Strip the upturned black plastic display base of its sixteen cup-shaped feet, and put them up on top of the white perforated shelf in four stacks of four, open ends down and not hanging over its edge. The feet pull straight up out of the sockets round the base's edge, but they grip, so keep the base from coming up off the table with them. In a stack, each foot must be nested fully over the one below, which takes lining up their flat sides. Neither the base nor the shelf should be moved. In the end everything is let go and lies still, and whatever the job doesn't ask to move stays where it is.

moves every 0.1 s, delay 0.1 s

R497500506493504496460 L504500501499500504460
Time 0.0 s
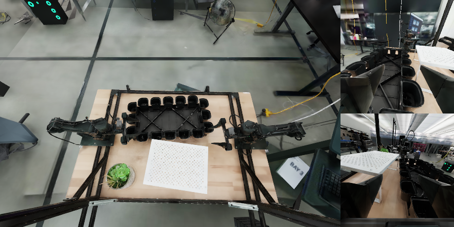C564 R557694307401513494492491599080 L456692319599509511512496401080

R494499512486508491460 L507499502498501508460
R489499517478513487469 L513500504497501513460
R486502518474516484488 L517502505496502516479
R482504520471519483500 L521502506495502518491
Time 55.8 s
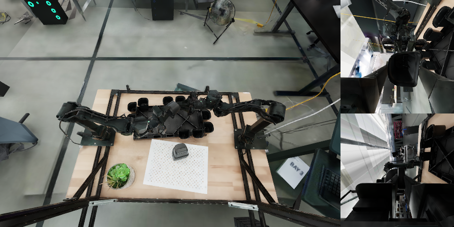C564 R509671344400497498497599488011 L501666333577511563497599486061

R500501500500500500490 L500499500500500500519
R500500500500500500490 L500499499500500500519
R501501501 L498499498500500500515
L496500495
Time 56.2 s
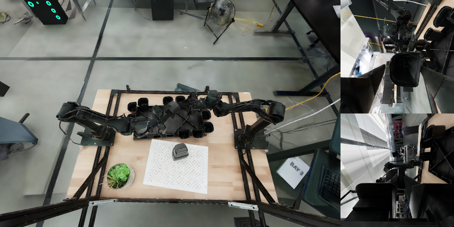C564 R509672344400497498498599488011 L501666332577511563497599486078

R503500503 L492500491
R504500505 L489500487
R513501494508495498490 L484508496495499503500
R522501483517490496490 L480515506489497505500
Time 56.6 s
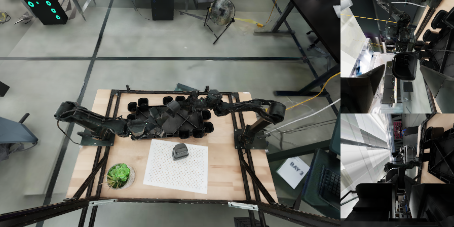C564 R510672345400498498498599489011 L497665329577512563497599485079

R531501468525485495490 L476522518483494507500
R535501460529483494490 L474526523480493509500
R537502452532481495490 L471530530476491510500
R538502447534479496490 L470533533473490511500
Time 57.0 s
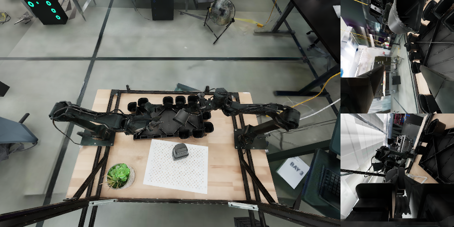C564 R522672332403511478505597524011 L488674337568535564489592462079

R536502443535477497490 L468535535471488513500
R534502440535476498490 L467536535470487514500
R525502438535477498490 L466536536470485514500
R518502439536478499490 L466536536469485514500
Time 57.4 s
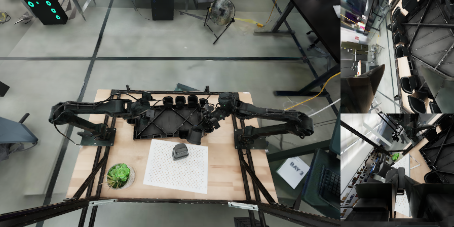C564 R535672308416533457495574567011 L475687352547570554484566427079

R508501440536479500490 L466535535470485514500
R502501442536479500490 L467534533470485513500
R493501447534482502490 L470531528472486512500
R487503452532484503490 L473527526474487510500
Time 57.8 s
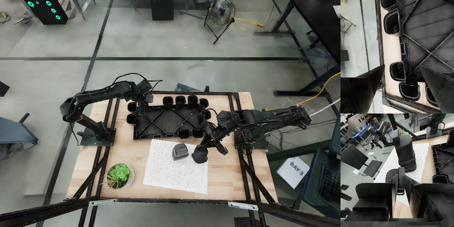C564 R536672283431558456472534590011 L462700367521594527494529404079

R484504461527488504490 L478522520478490508500
R485503468522490504490 L481518517482492506500
R491502484512495502490 L490510508490496503500
R497500495504499501490 L497504502497499502500
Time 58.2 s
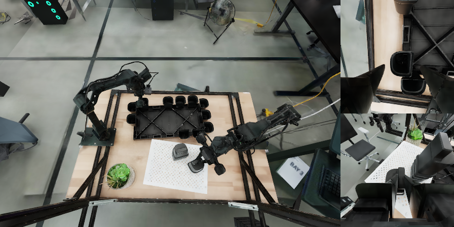C564 R530674269436570467455501589011 L454708375509600502506502400079

hold
hold
hold
hold
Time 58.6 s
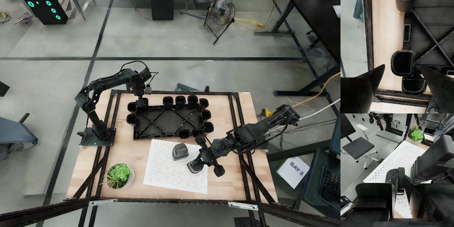C564 R530674268436570469455499589011 L454709375508600501506501400079

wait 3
R501505500 L500505499
R501510500 L499509499
R501514500 L499515500
R500514500 L500520500
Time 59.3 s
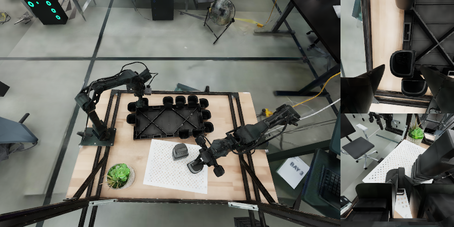C564 R530676268436570469455499589011 L454711375507600501506500400079

R500509500500500499526 L500518500
R500504501500500499526 L500514500
R500501501500500500521 L500507500499500500467
L501503500499500499467
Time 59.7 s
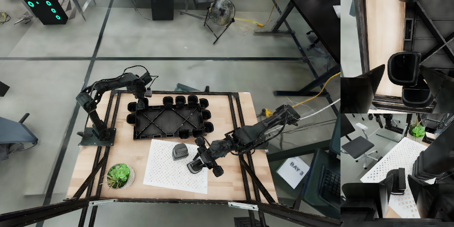C564 R530679268436570469455499589036 L454718375507600501506500400068

L500502500500500500478
L500501500500500500486
L499501499500500500486
L500501500500500500486
hold
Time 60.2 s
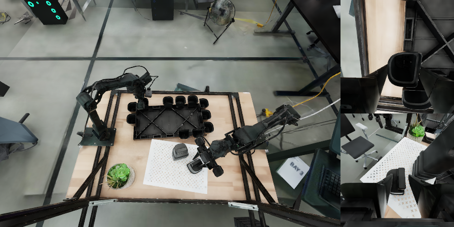C564 R530679269436570469455499589036 L454718375508600501507500400061

hold
R503494501
R505487503
R508476504
R510471506
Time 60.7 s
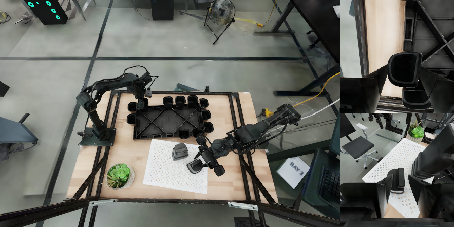C564 R532676269436570469455499589036 L454718375508600500507500400061

R503479519500504498500
R496491532499508495500
R487503546498513493500
R482511553498515493500
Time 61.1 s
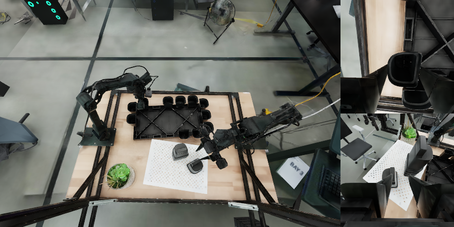C564 R532669279437572473463502593036 L454718375508600500507500400061

R476518559498518492500
R473523561498519491500
R469528560498521490500
R467530558498523490500
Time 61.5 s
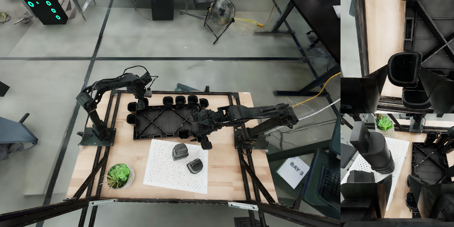C564 R524677303440579486488508599036 L454718375507600500507500400061

R464533553499524491500
R461535552500525491500
R460538549500526492500
R460539547500526492500
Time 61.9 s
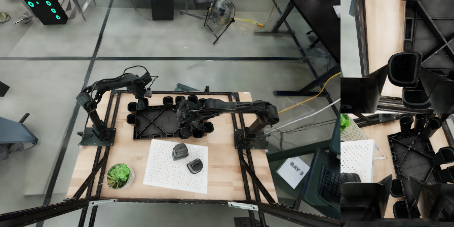C564 R511691325449586504522509597036 L454718375507600500506500400061

R460542545501526493500
R460543543502525495500
R462545540503522496500
R463547538502520497500
